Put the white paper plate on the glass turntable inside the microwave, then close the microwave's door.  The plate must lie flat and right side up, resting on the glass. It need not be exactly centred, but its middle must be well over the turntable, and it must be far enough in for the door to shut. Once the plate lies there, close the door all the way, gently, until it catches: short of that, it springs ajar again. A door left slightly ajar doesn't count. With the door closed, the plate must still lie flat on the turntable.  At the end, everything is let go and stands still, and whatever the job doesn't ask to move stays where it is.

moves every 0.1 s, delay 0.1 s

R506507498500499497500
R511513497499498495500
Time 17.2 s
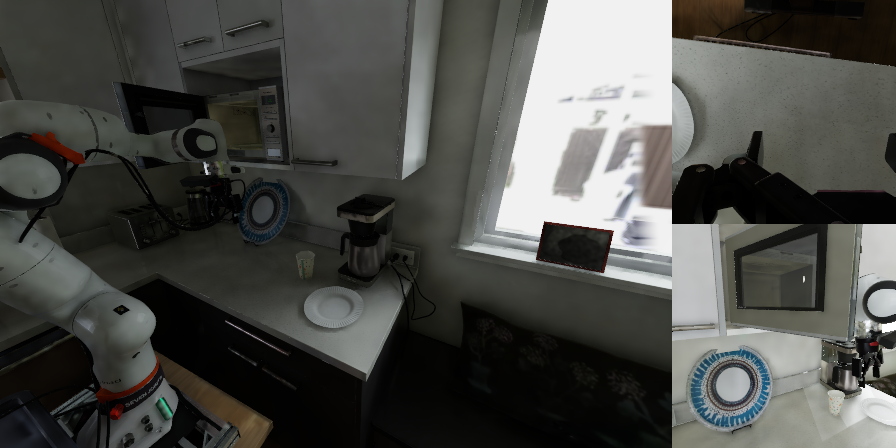C521 R402582457505599487409510539089e361517352

R527531493499494487490
R540545490498491480490
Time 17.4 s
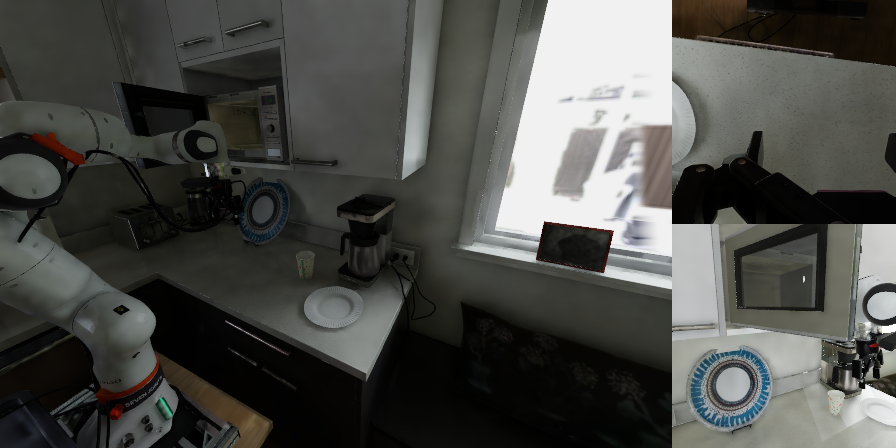C521 R403584457508599487409512539088e361517352

R549557486497489475485
R553563482497487473494
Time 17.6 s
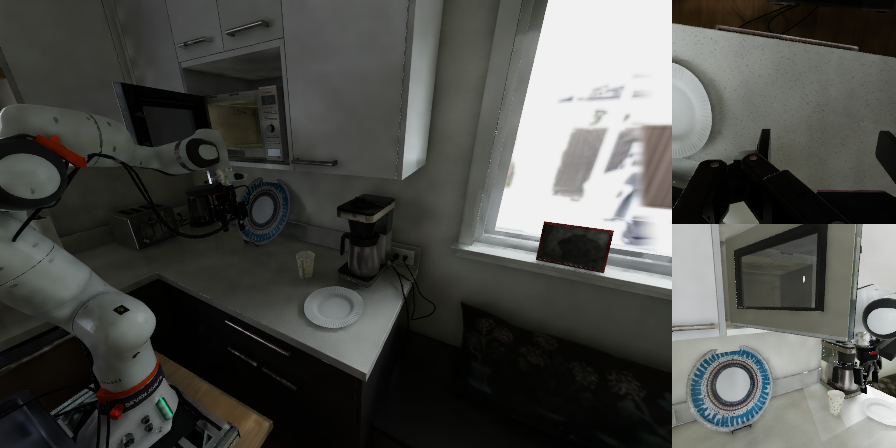C521 R410591456518597486409522535078e361517352

R555564479497487472487
R555563478498488472492
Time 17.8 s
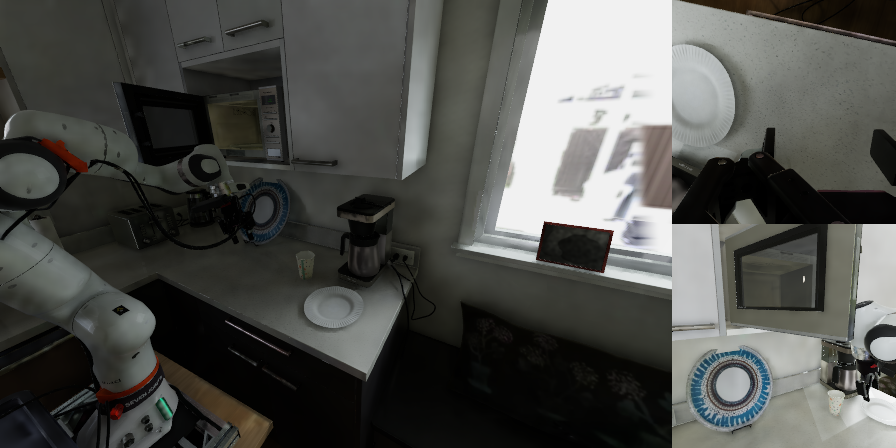C521 R418601455531594485410534528071e360517352

R554563478498488472486
R554562480498488472493
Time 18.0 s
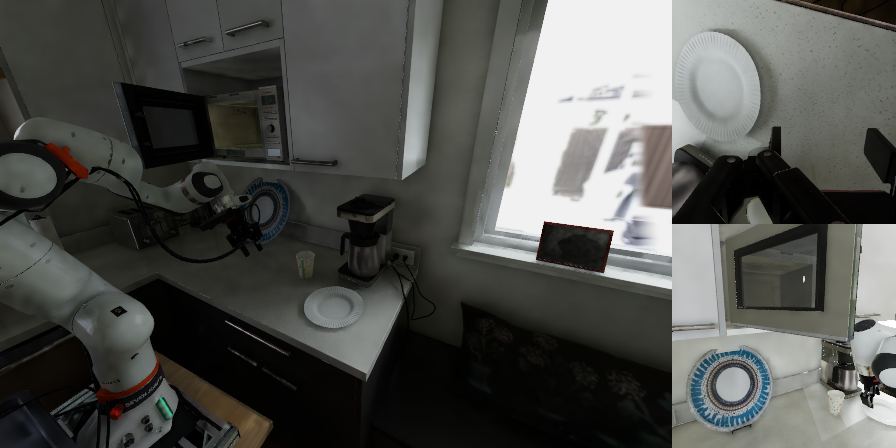C521 R427610452545588486415548522063e359517352

R553563482498488472487
R553565485497488473493
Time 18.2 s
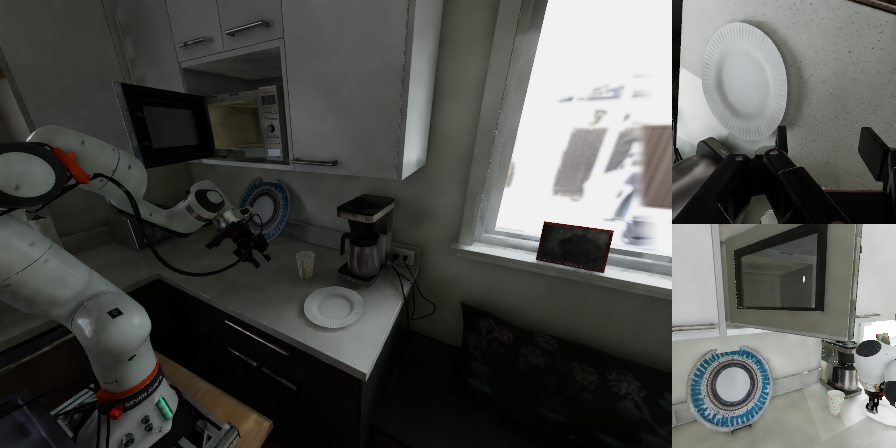C521 R435619449559579488422561516057e359517355

R551567487497488475485
R550568490498489476491
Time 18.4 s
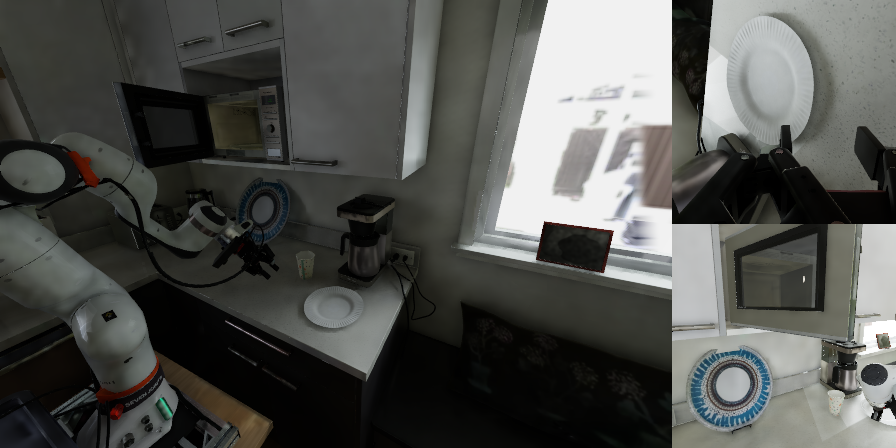C521 R444628445572569491432573510050e361517360

R544562495499490480488
R538556498499492483500
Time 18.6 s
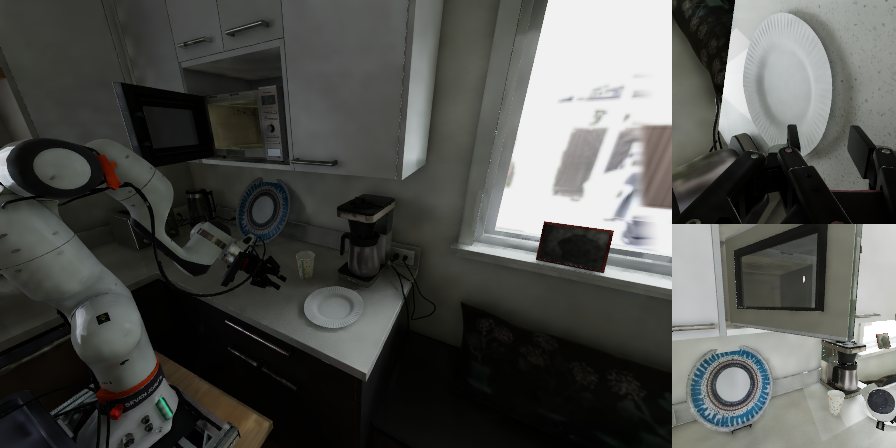C521 R451637442581558494442581504042e366516368

R529540502500494488495
R522527506501496491500
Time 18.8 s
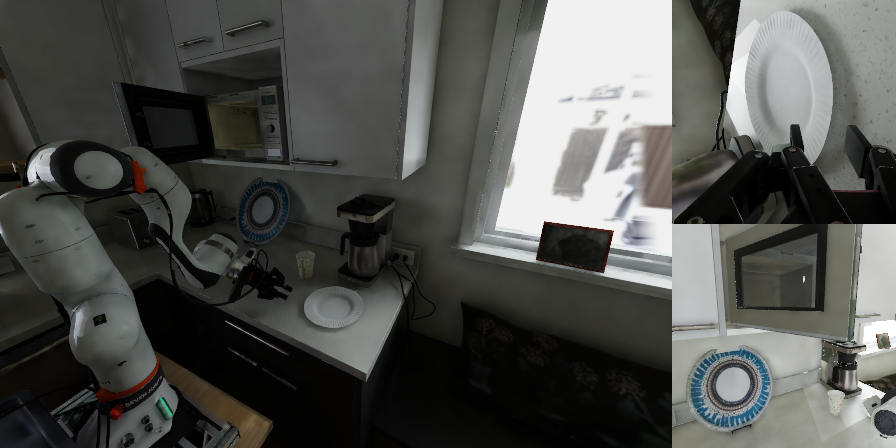C521 R457645440586551497449586501038e374517376

R515513509501498494500
R510504508501499496500
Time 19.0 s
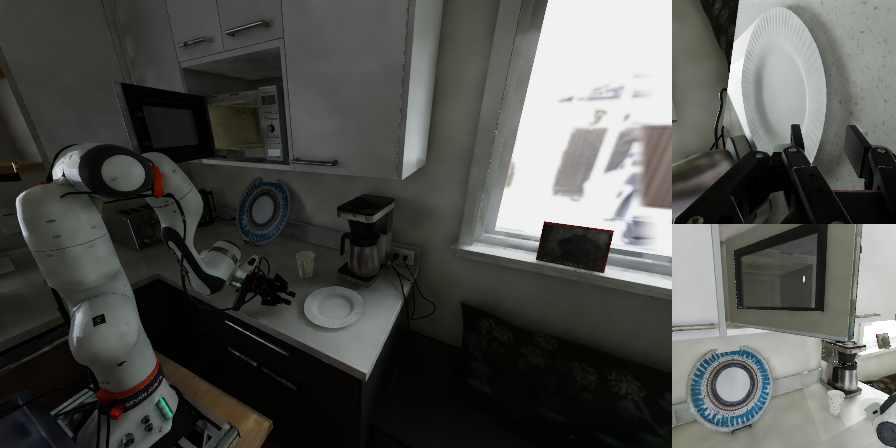C521 R459650440588548499452588499037e380519380

R507499507501500497500
R506497506502500497500
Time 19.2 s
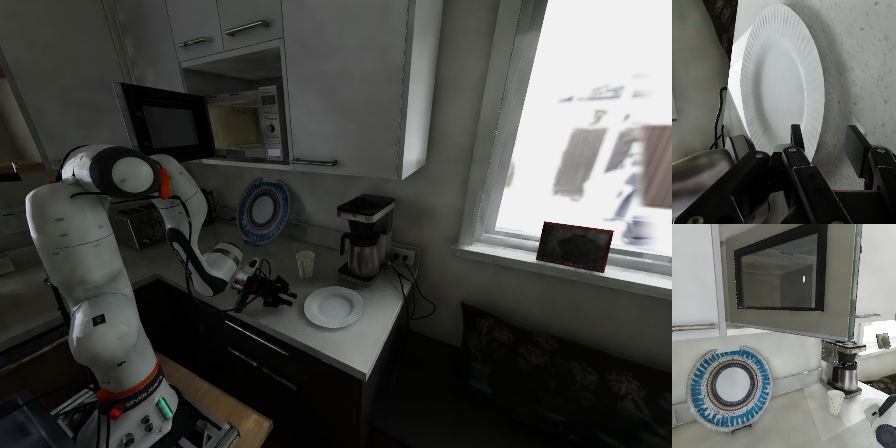C521 R460651441588548499452588499037e381520382

R505497505502500497500
R505497504
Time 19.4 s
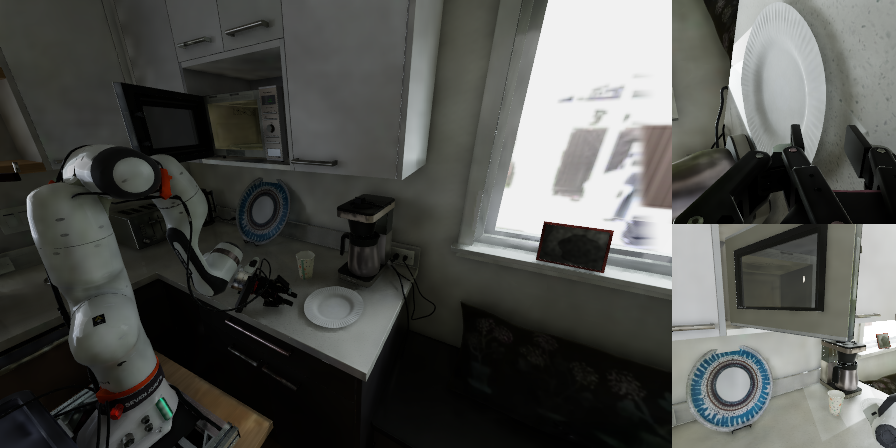C521 R460651441588547499453588499037e382520382

R504499503
R503500502
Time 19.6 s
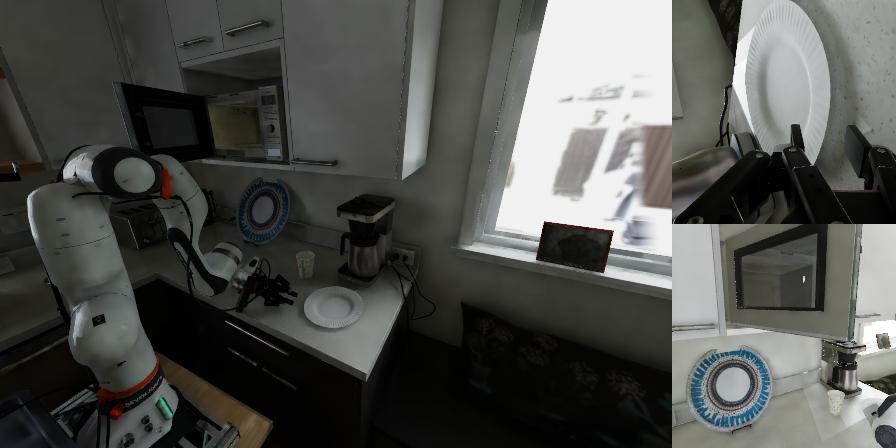C521 R460650442589546500454589500037e382520382

R502501501
hold
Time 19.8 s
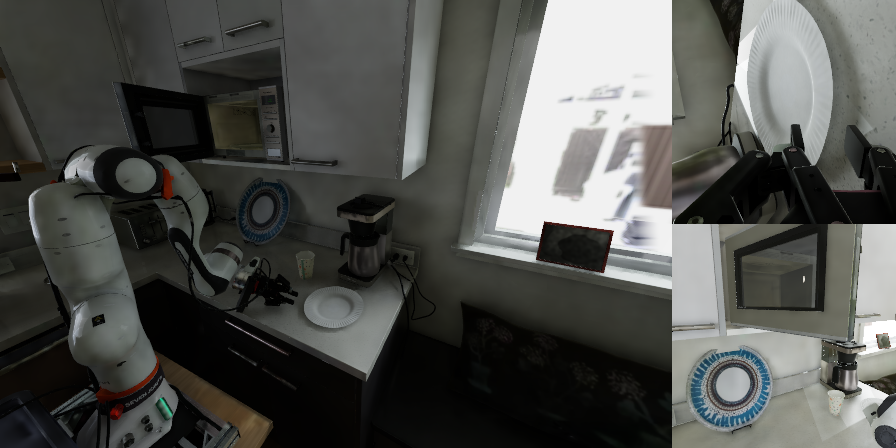C521 R461650442589545500455589500037e382520383

hold
hold
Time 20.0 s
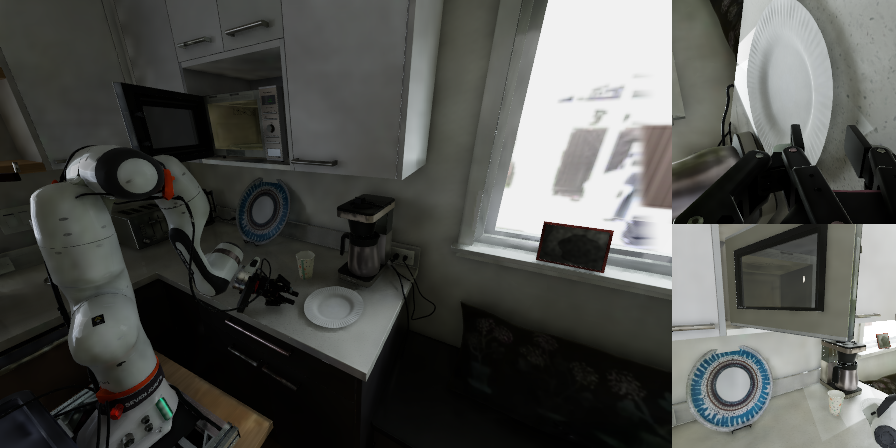C521 R461650442589545500455589501037e383520383

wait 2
R504502500
R509506501
R516511501
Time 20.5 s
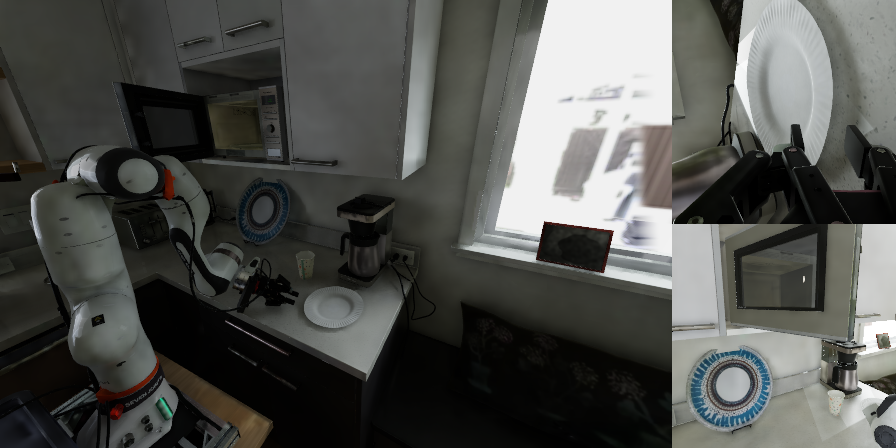C521 R462651442589545500455589500037e383520383

R522515502
R522515501
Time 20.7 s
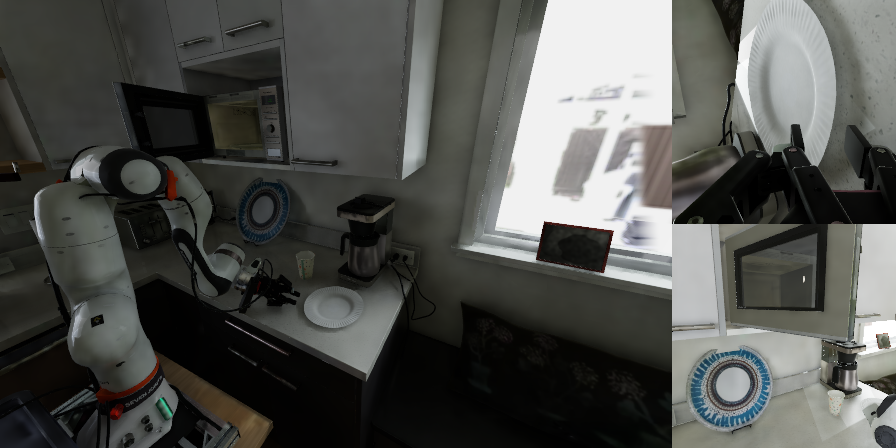C521 R463651443590545501455590500037e385521384

R521514501
R518510500
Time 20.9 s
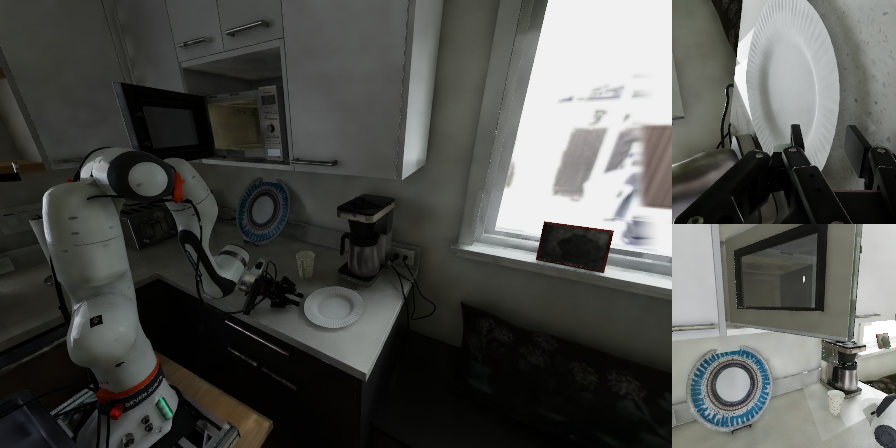C521 R467653443589545500455589500037e387522386

R516507500
R515505500
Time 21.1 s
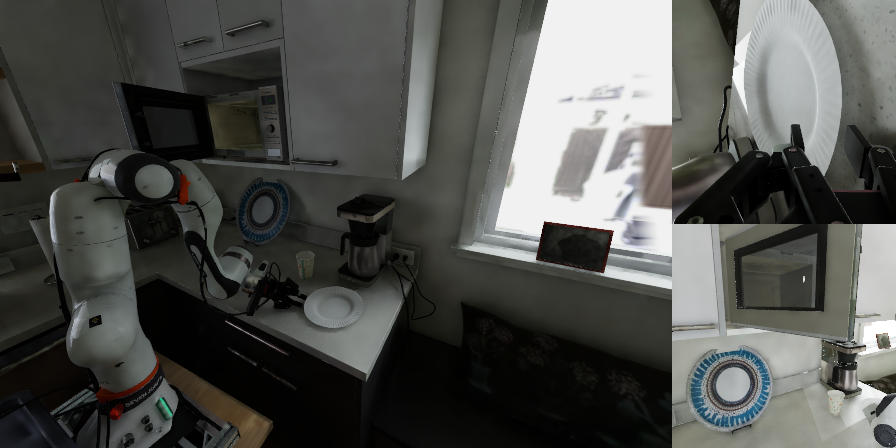C521 R469655443589545500455589500037e390523387

R514504500
R513503499
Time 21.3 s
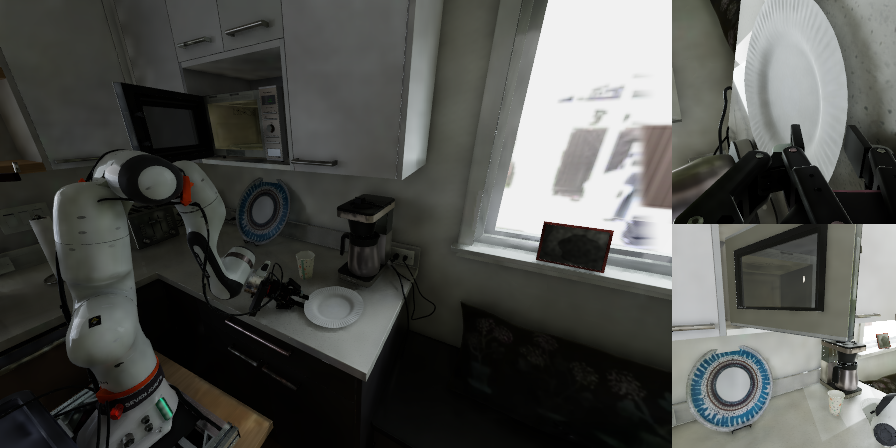C521 R471655443590545500455590500037e391523387

R512503499
R509503499
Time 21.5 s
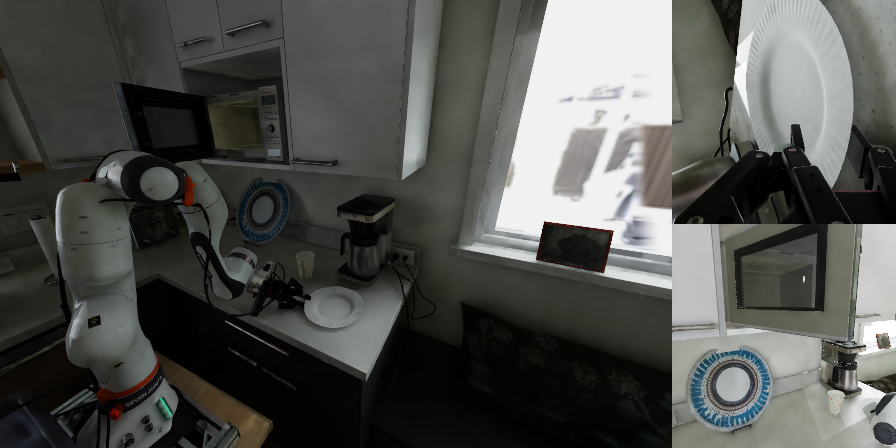C521 R473655443590544500456590501037e392524387

R505503500
R502503500
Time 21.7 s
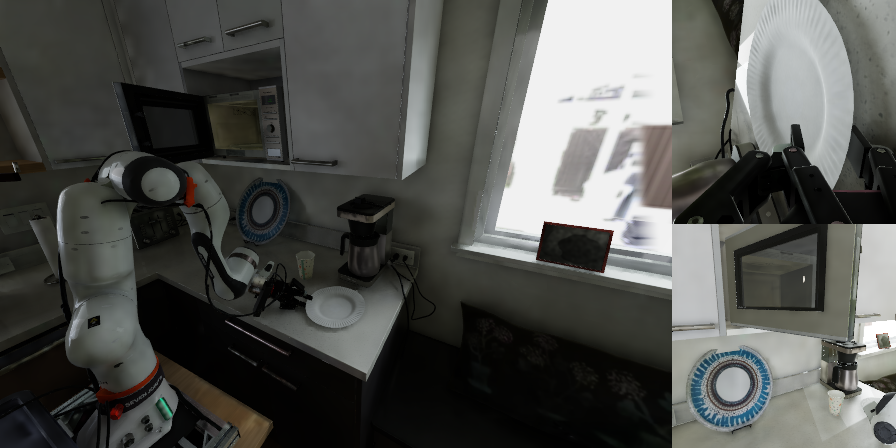C521 R474655443590544500456590501037e393524388

R501502500
R501502499
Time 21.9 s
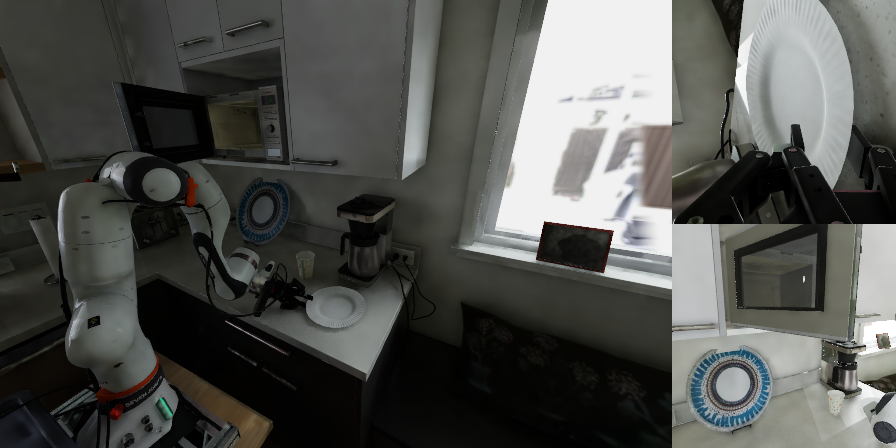C521 R475655443590544500456590501037e393524388

hold
hold
R499502501
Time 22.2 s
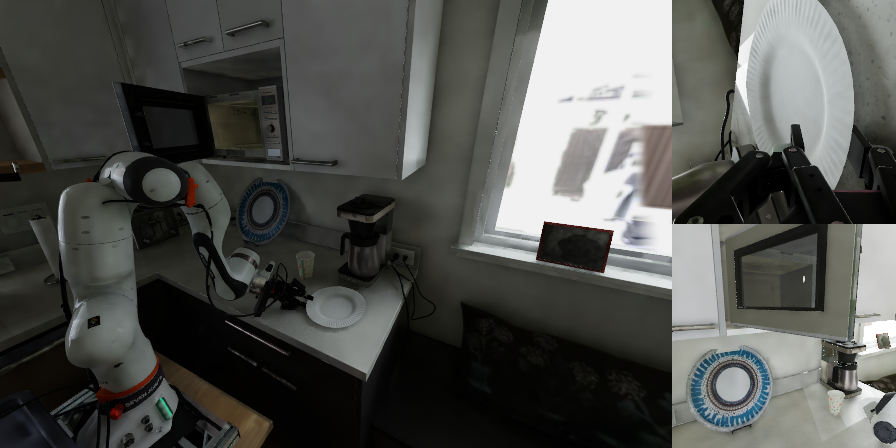C521 R475655443590544499456590501037e393524388

R498501502
R498500502
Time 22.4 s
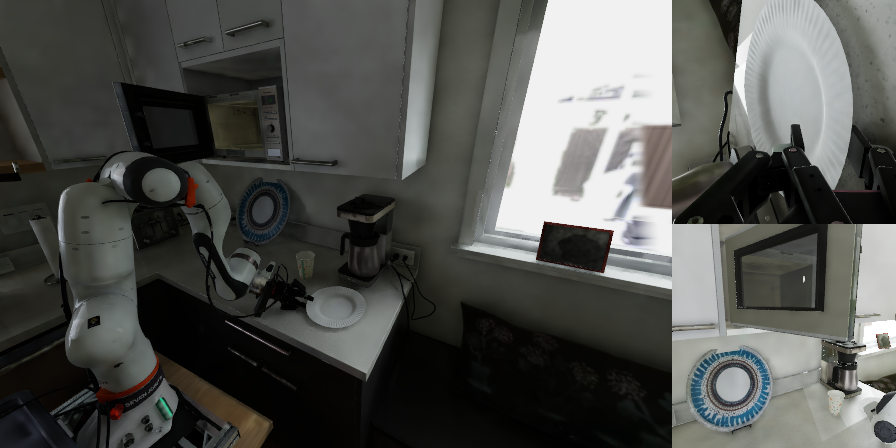C521 R475656442589545499455589501037e393524388

R499500501
R499499501
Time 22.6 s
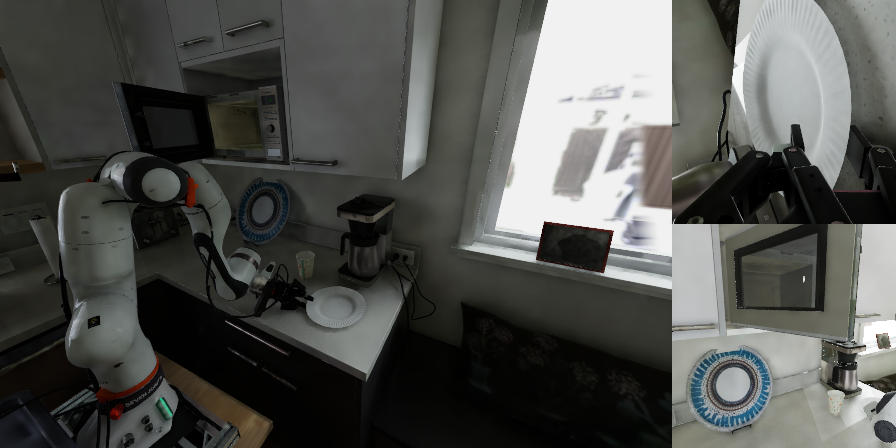C521 R475656443589545500455589501037e393524388

hold
hold
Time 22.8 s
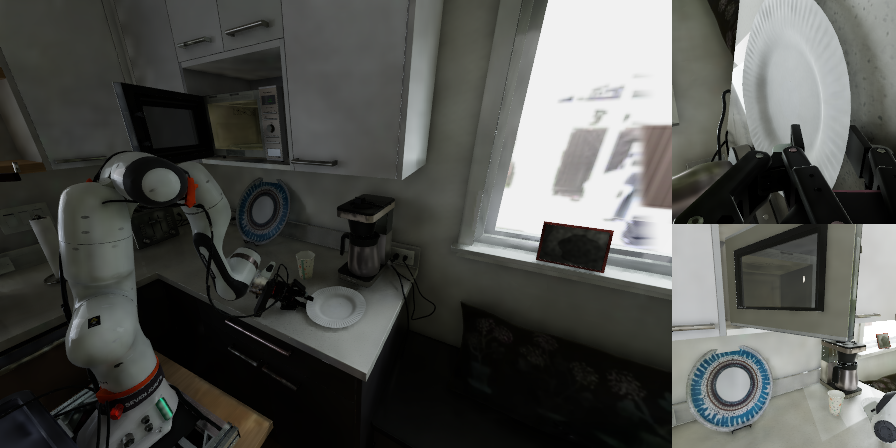C521 R475656443589545500455589501037e393524388

hold
hold
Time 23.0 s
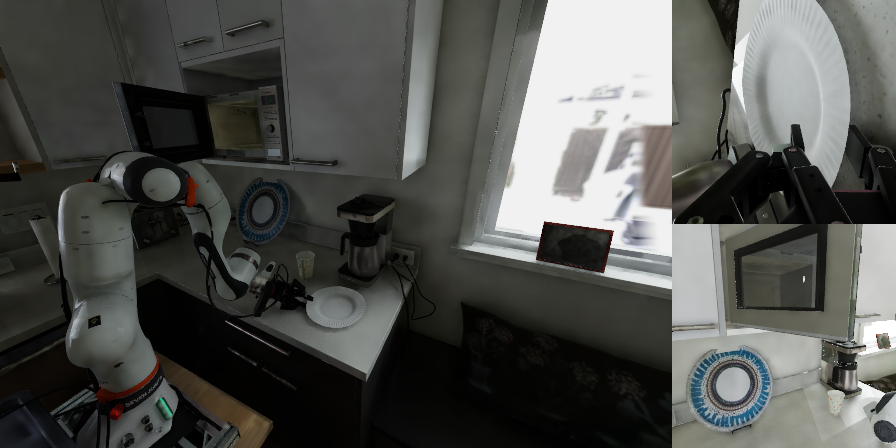C521 R475656443589545500455589501037e393524388

hold
R500499499499500500463
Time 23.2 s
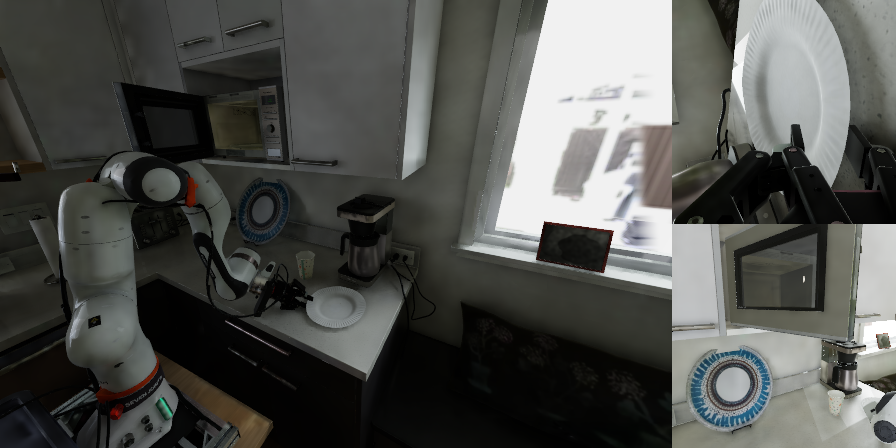C521 R475656443589545500455589501037e393524388

R500498499499500500463
R500497499499500500466
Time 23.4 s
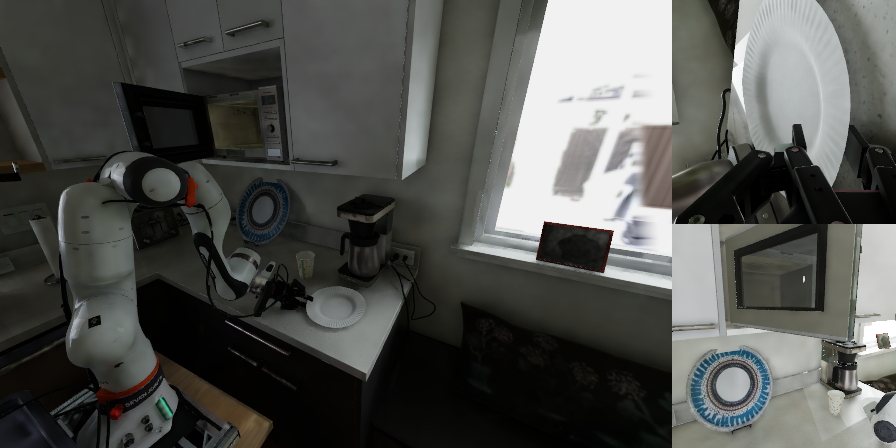C521 R475656443589545500455589501029e393524388

R500497499499500500476
R500496499500500500486
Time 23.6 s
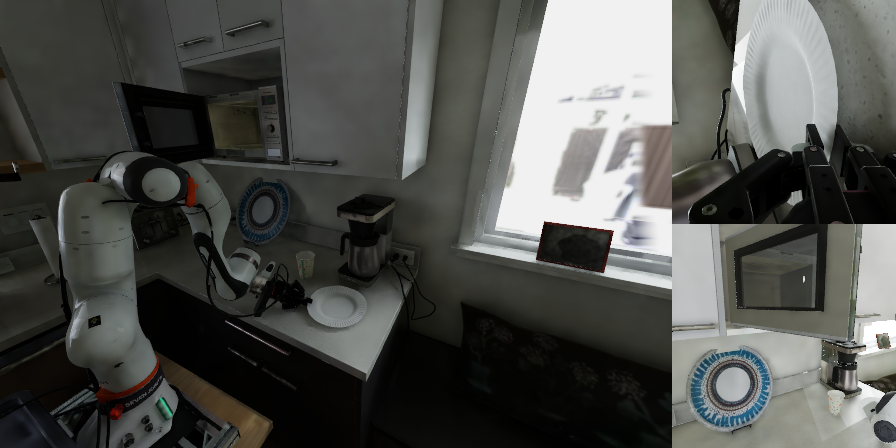C521 R475656443589545500455589500009e393524388

R500495499
R499488499500500499500
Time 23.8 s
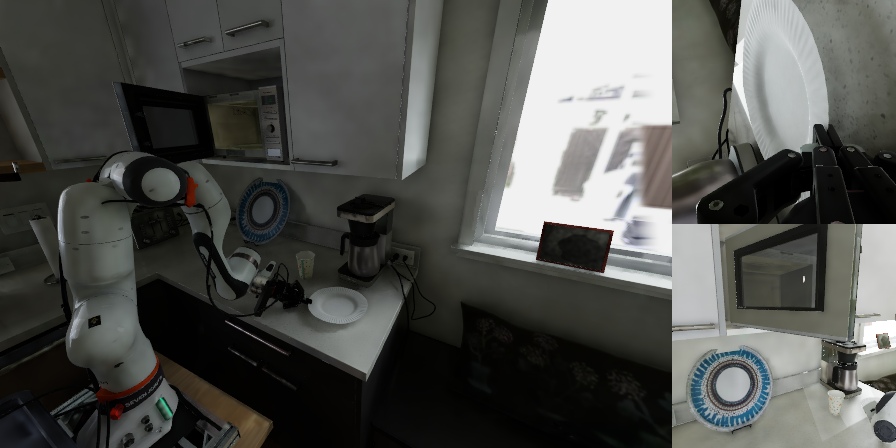C521 R475655443589545500455589500003e393524388

R498481499499500497500
R496460498499500493500
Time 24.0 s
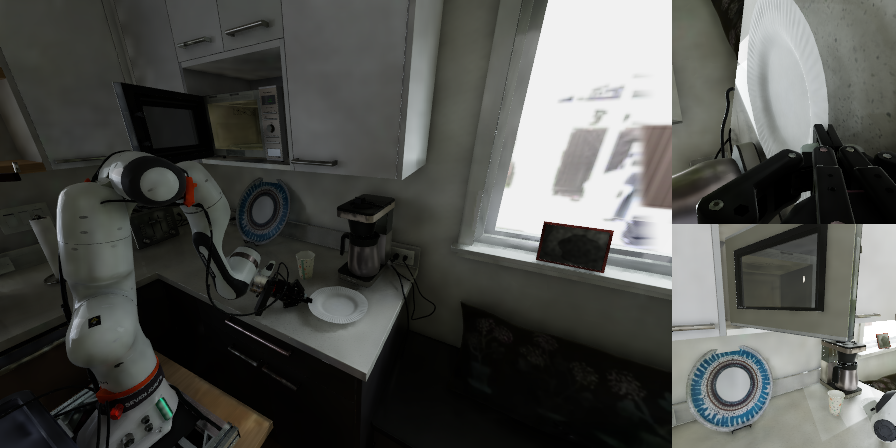C521 R476654443590544500456590500003e392524387

R492441498499500489498
R477425498500498488498
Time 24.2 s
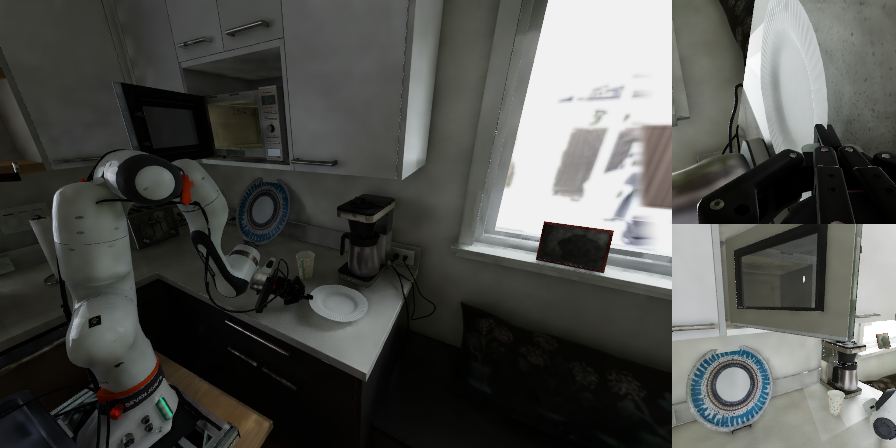C521 R476650445591542501458591500002e390523386

R461415498500497488499
R445414498500495491499
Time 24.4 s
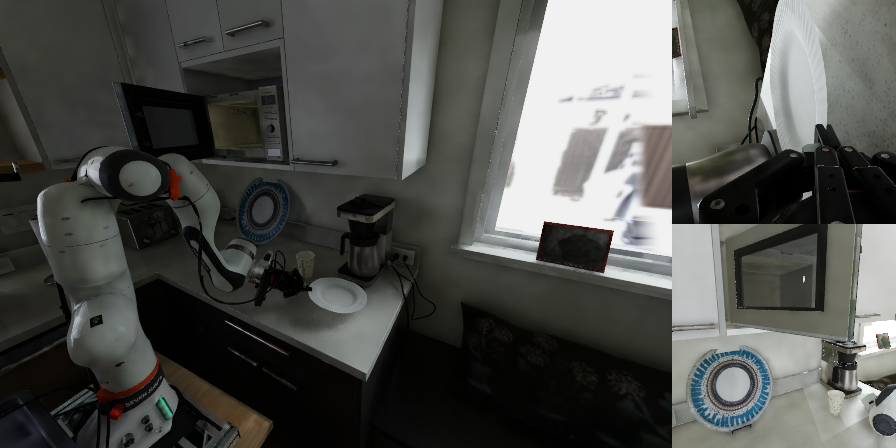C521 R475641447592538503462593500001e384520382

R435416497499494493499
R430421496499493495499
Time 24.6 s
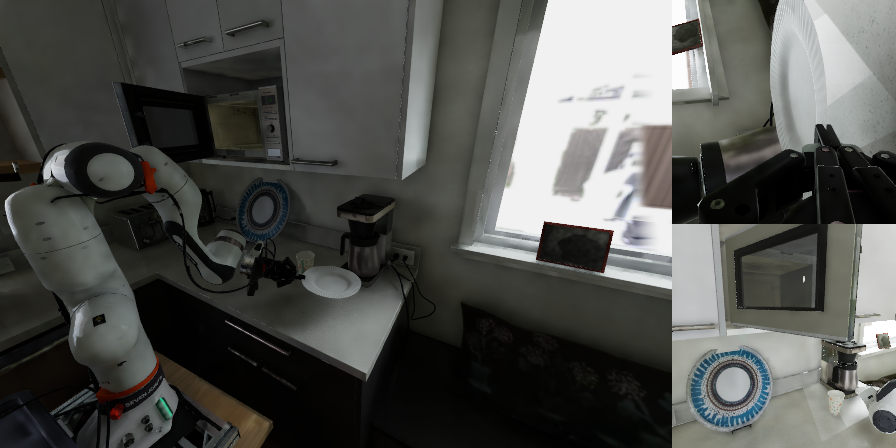C521 R467629449594534506466594499001e374517374

R430424495500493495499
R431426495500492496499
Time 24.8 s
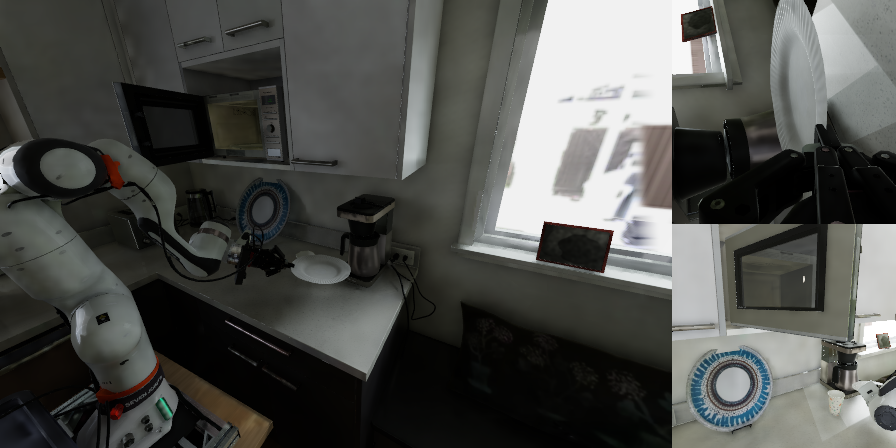C521 R457618452594533510467594497001e363517364

R432428495500492496499
R433430495500492496499
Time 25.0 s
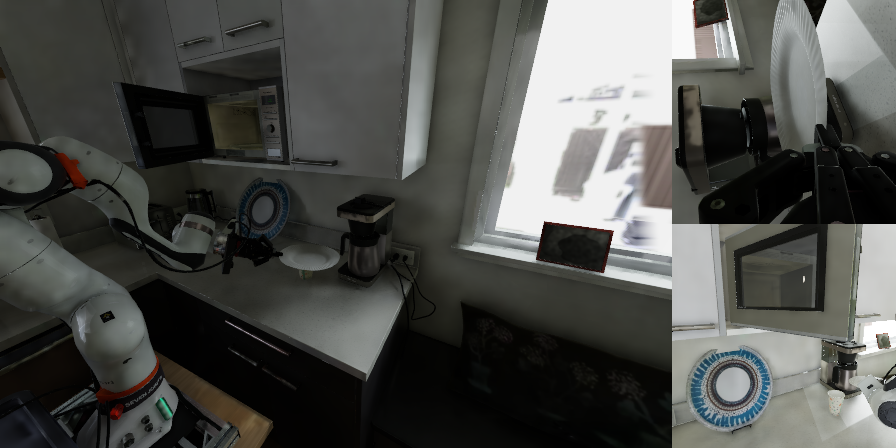C521 R447607454594532514468595496001e353518353

R434432496500492496499
R436434496500492496499
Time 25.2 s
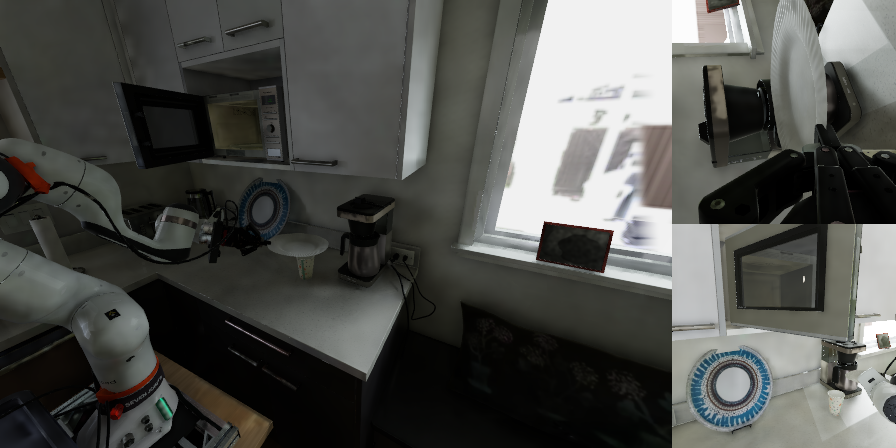C521 R437596455593531519470595495001e347522342

R438435496499492496499
R441434495499492496499
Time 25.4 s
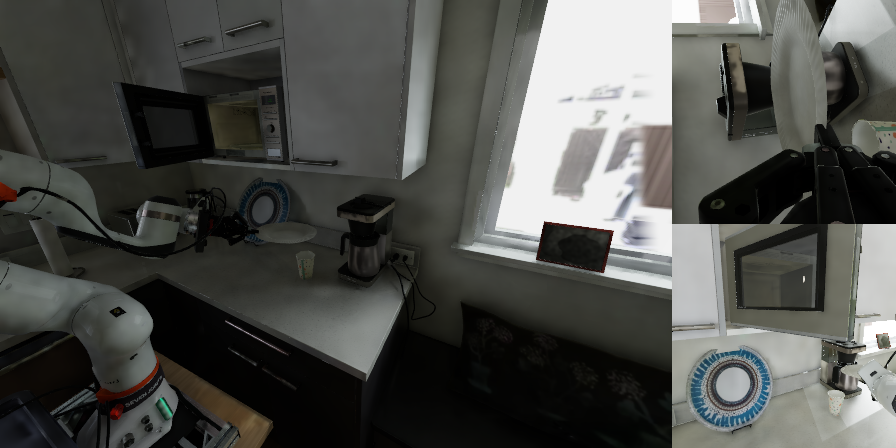C521 R427585457592530526471596494001e344526331

R442433497499491496499
R443432498499490496499
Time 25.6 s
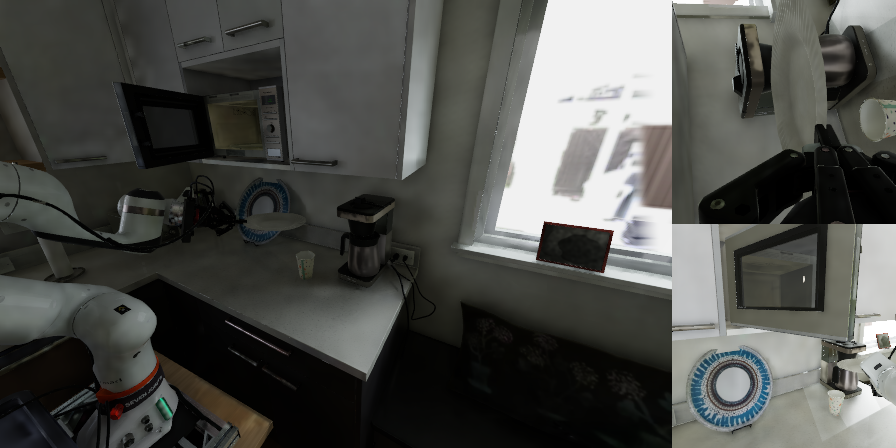C521 R417575458591528532473596493001e343531322

R443432499499488496499
R445432500499487496499
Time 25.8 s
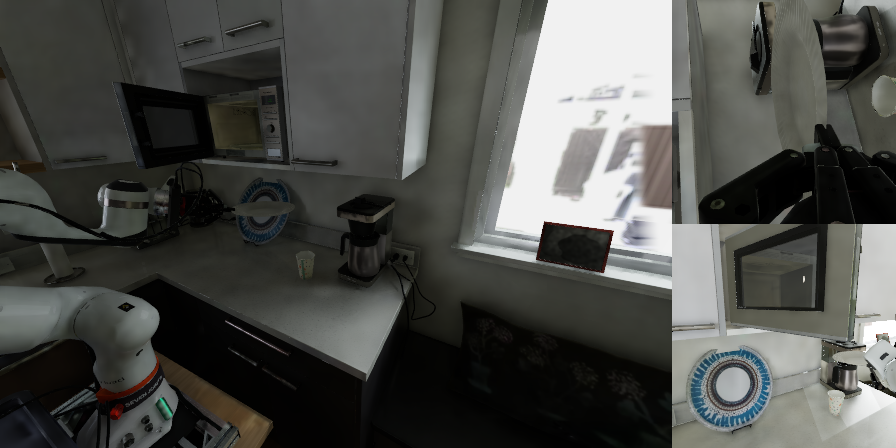C521 R408564460588526539475597492001e345535315

R446433501499486497499
R448434501499485497499
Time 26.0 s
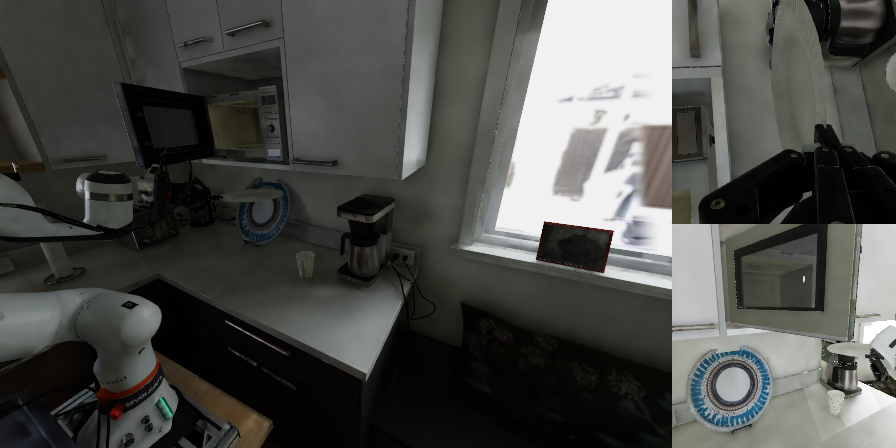C521 R398553461585523547479597491001e347538310

R449434503499484498499
R454442503499485498499
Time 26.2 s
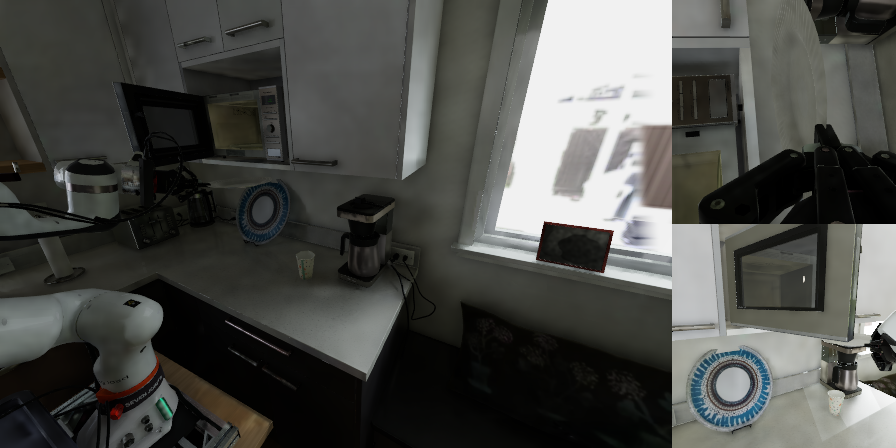C521 R390542461581521555482598490001e350540307

R459450505498486499499
R470466506498490500499
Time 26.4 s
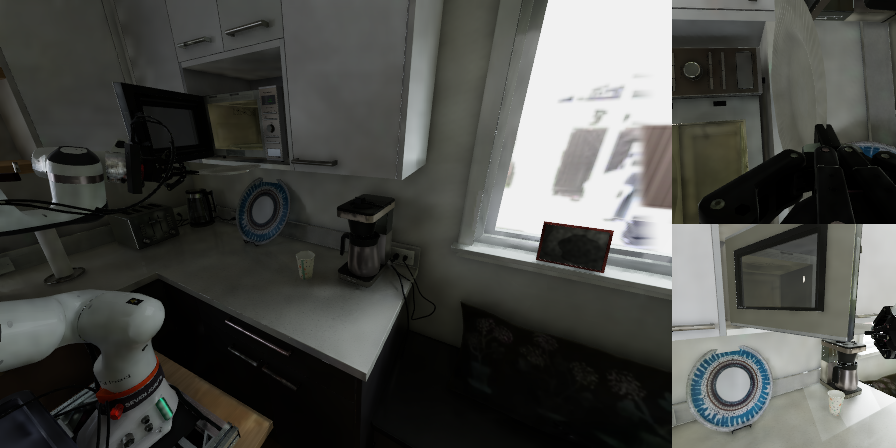C521 R382531461576518562485598489001e354541305

R479479506497493500499
R489492506497496501499
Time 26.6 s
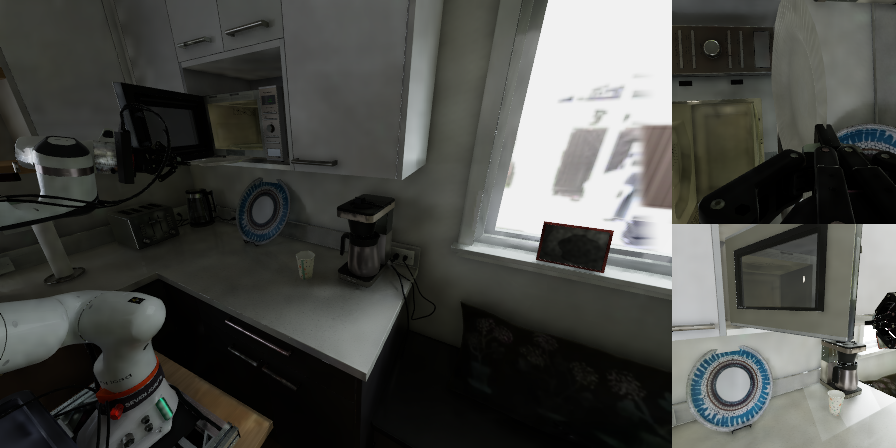C521 R378525461572517567486598489001e356541304

R495501506497498501499
R498505506497500502499
